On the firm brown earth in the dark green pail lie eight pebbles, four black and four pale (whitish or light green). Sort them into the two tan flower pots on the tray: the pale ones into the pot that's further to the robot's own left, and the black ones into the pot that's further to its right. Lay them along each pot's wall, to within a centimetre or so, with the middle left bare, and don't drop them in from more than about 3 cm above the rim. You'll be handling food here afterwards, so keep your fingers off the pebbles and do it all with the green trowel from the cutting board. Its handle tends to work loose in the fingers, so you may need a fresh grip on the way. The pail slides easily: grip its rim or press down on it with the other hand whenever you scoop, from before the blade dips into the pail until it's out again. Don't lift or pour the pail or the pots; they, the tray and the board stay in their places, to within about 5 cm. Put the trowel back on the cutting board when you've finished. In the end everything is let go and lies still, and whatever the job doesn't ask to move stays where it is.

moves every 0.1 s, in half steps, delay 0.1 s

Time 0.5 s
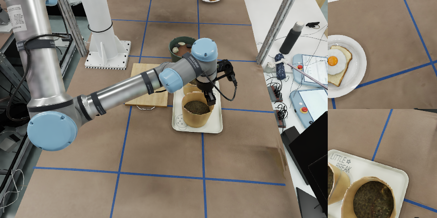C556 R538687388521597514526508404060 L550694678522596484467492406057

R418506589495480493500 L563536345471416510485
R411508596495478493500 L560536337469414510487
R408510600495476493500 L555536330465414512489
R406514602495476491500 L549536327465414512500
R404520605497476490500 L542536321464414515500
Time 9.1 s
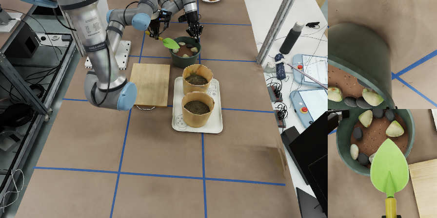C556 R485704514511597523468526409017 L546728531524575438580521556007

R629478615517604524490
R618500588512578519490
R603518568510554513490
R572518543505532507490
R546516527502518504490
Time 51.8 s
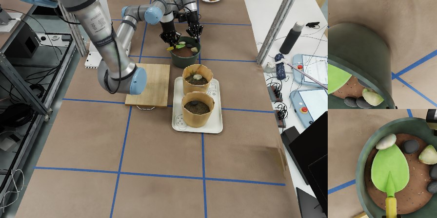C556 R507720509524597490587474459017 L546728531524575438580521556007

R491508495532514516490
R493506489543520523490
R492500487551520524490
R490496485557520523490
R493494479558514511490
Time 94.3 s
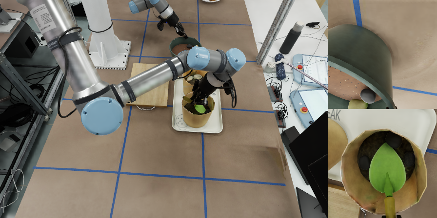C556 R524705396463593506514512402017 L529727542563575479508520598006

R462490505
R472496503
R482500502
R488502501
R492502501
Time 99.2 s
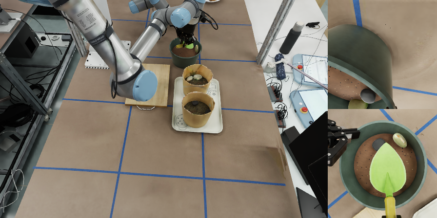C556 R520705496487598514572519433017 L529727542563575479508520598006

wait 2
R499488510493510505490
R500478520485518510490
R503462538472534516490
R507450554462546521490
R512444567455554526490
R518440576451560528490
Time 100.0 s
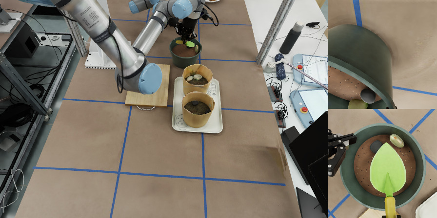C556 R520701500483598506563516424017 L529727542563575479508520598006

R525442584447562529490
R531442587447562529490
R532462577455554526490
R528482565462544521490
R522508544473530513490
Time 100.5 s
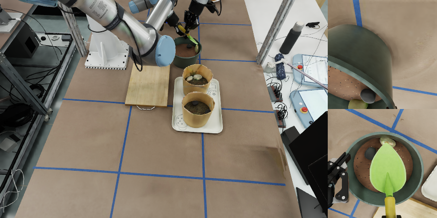C556 R525694512468594489535500406017 L529727542563575479508520598006

R514528529485518508490
R508530515491510505490
R503524508496506502490
R488514501
R471508496
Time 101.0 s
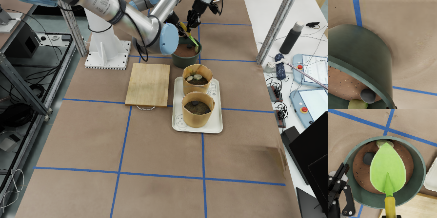C556 R527696516463591484525493403017 L529727542563575479508520598006

R455506492
R442506485
R435508480504496498490
R432508474509492495490
R435512466520484485490
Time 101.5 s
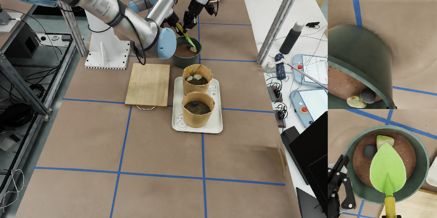C556 R521697515463592485525494403017 L529727542563575479508520598006

R438516457530478478490
R446520452539472471490
R449524450542468469490
R455528449546466466490
R460530451548466466490
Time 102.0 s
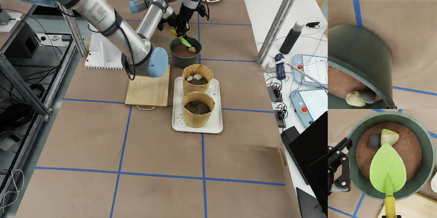C556 R512700510475597496536505407017 L529727542563575479508520598006

R467530458542468469490
R471528463539472473490
R481520474528480480490
R486512484519486488490
R491506489509492493490
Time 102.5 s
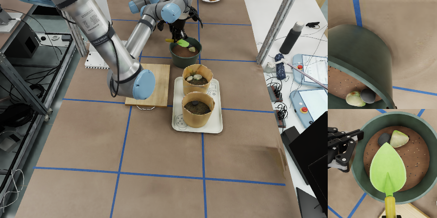C556 R508704504489598514551517416017 L529727542563575479508520598006

R495504493503496496490
R498502496
hold
hold
hold
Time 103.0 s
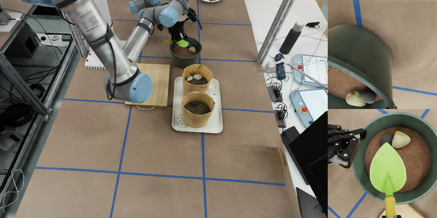C556 R507705503491598516554518418017 L529727542563575479508520598006

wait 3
R510502485500486502490
R520504469499474504490
R540508449497454506490
R560512430495438507490
R575514426495424507490
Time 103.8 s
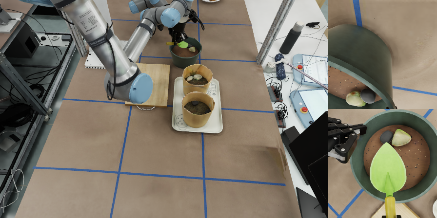C556 R509706500489598515562518424017 L529727542563575479508520598006

R583518423495418507490
R571542439495432507490
R555566455497450504490
R537570473499468504490
R522566485498482502490
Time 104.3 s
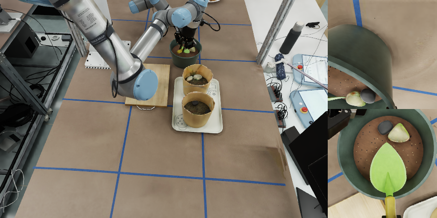C556 R519711490481598506584519450017 L529727542563575479508520598006

R522548499502492500490
R526534511
R529522519506498497490
R533516524506500497490
R535512526508500497490
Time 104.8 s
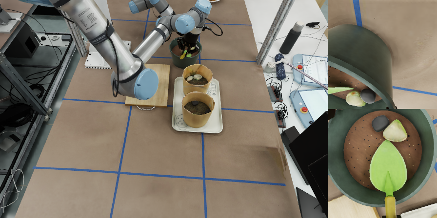C556 R522718490481598506587520455017 L529727542563575479508520598006

R537510526508500497490
R541508525508500497490
R541506525508500497490
R542506527508500497490
R542506527508500497490
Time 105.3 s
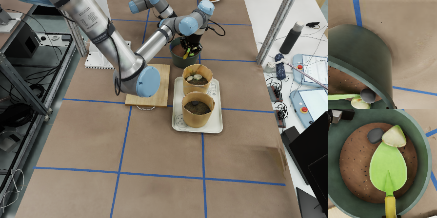C556 R527720493482598509587520456017 L529727542563575479508520598006

R537504524506500497490
R532504518506500497490
R521504509507498489490
R512506501510494481490
R507504493510488465490
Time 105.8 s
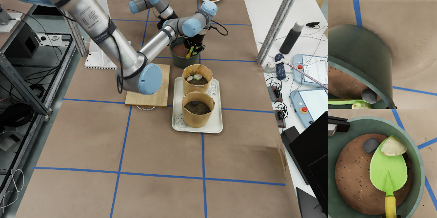C556 R532721497484598512588520457017 L529727542563575479508520598006

R503502490508482453490
R499498488511480444490
R498492486515480442490
R492490483524486447490
R485490480531490454490
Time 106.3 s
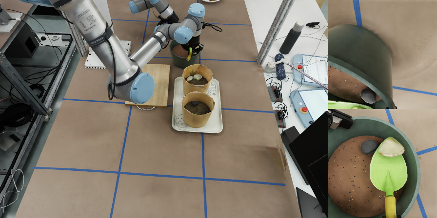C556 R532722495506598517594500466017 L529727542563575479508520598006

R481490478536496465490
R477490479539498473490
R482492484530500484490
R487494490521500489490
R493496495511500495490
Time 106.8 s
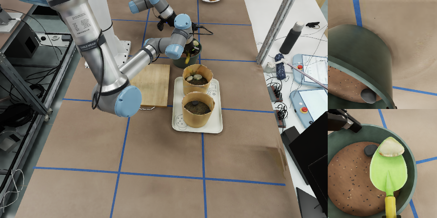C556 R530721492523591534594489467017 L529727542563575479508520598006

R496498497506500497490
R498498498
hold
hold
hold
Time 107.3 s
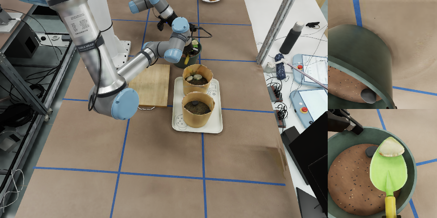C556 R529720491524590537594488467017 L529727542563575479508520598006

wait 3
R502484500502500502490
R500466496504502501490
R497444472508508501490
R495424446510516501490
R489434409508528501490
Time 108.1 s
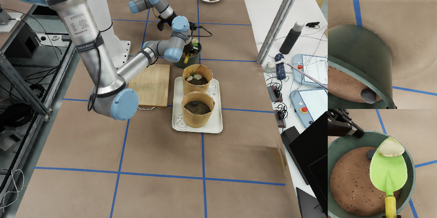C556 R529717491524589539593489466017 L529727542563575479508520598006

R483446377506536501490
R480464355502544502490
R478476341500550502490
R477482336500552500490
R479486333500554500490
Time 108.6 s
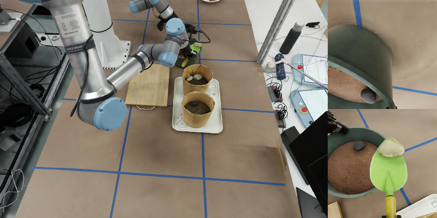C556 R526709473530588536585491449017 L529727542563575479508520598006

R481488335500554500490
R484488337500556500490
R487488346500554500490
R490488354498550500490
R493498378495542507490
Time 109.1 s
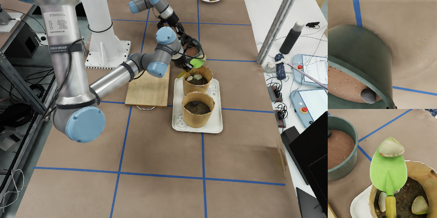C556 R523708449539588526568492427017 L529727542563575479508520598006

R497508398492536513490
R504520431485526526490
R509528459480516535490
R514524480475510543490
R517516494472504548490
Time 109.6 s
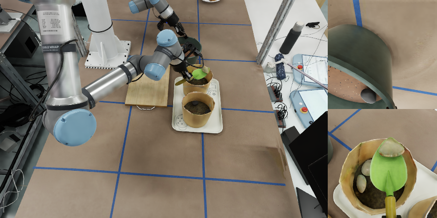C556 R523710435534593514555492417017 L529727542563575479508520598006

R520508501474504550490
R521502507476504549490
R521500509482508551490
R522500511488510550490
R520502512496512547490
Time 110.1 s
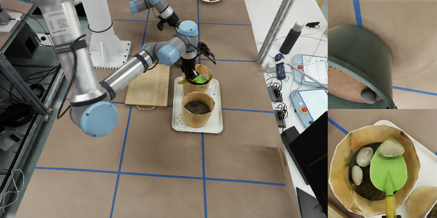C556 R525712435510600501555495416017 L529727542563575479508520598006

R518502512501514544490
R515504510507518539490
R513504508510520535490
R513504506514520531490
R511504507513520527490
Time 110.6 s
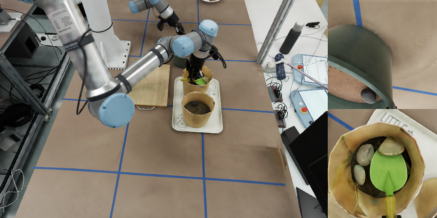C556 R527713437487599502548508413017 L529727542563575479508520598006

R500498504509514523490
R490492503502510520490
R475474507491506527490
R463458511480504535490
R457454509480502533490
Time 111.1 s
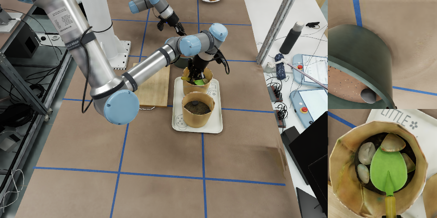C556 R526712438475597506540516410017 L529727542563575479508520598006

R455454508481502529490
R465466506488500520490
R474480505492500513490
R486488504497500506490
R492494503
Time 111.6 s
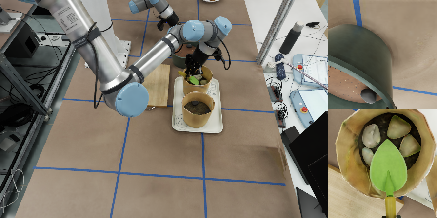C556 R521706439462592498537513408017 L529727542563575479508520598006

R496496502
hold
hold
hold
hold
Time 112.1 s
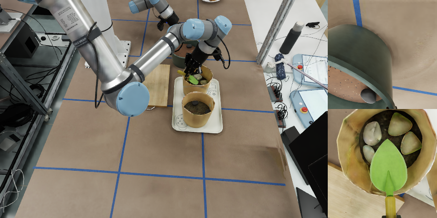C556 R520706439461592498537513408017 L529727542563575479508520598006

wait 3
R505500493498488498490
R506498487496476497490
R515496474493452493490
R522492463489432489490
R533488458486412488490
R541486455484400484490
R549482460484392484490
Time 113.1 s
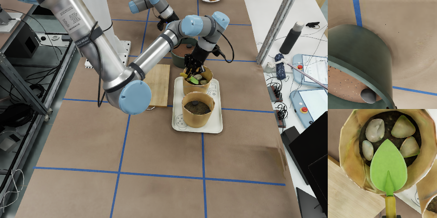C556 R523705436467593485561508421017 L529727542563575479508520598006

R556480463484388482490
R557484473486390482490
R556490479488394481490
R551498486490402483490
R547504492494408483490
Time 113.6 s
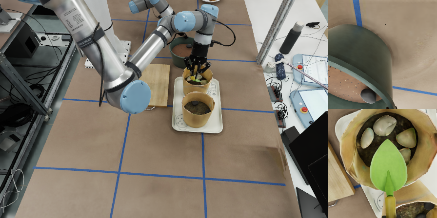C556 R531703431491593465594496466017 L529727542563575479508520598006

R544508499496412482490
R543510503498414482490
R543512507498414482490
R542510511498414484490
R540510517498418484490
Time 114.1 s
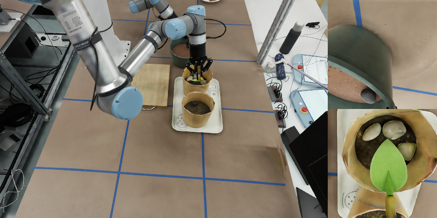C556 R538704431517592466598487513017 L529727542563575479508520598006

R539508519498420484490
R523508523499438488490
R509506527499452490490
R493506527499470494490
R481506529500484496490
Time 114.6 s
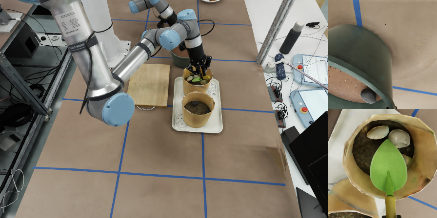C556 R542705434534590475586481547017 L529727542563575479508520598006

R482504520500492498490
R488504514
R503492496
R518482480
R519482477
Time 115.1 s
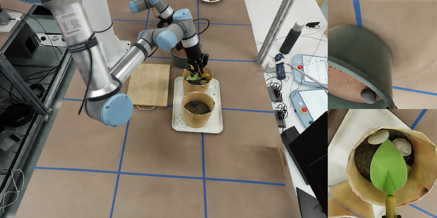C556 R540705438537590477583480552017 L529727542563575479508520598006

R518482480
R512490486
R509494489
R505498491
R503498494
